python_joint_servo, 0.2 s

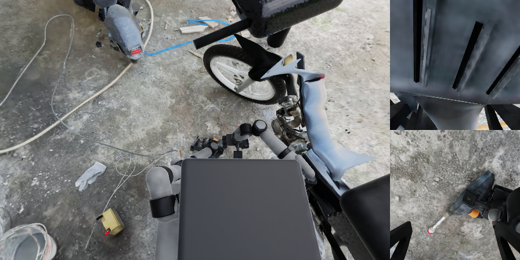R joints -28 63 -28 -125 -25 -53 -92, 358 -172 290, -1 0 -100, 0 100 0, 89. L joints -18 -12 -48 -49 -83 34 -75, 454 -17 20, 5 27 -96, -96 26 2, 63. Camera -151 46 1407, 48 0 -88, 0 -100 0
right.servo_j([-0.482, 1.100, -0.496, -2.175, -0.445, -0.929, -1.603])
right.gripper.move(0.089)
left.servo_j([-0.311, -0.214, -0.843, -0.861, -1.447, 0.601, -1.316])
left.gripper.move(0.063)

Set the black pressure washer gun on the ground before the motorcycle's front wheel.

left.servo_j([-0.318, -0.223, -0.843, -0.862, -1.452, 0.597, -1.309])
left.gripper.move(0.022)
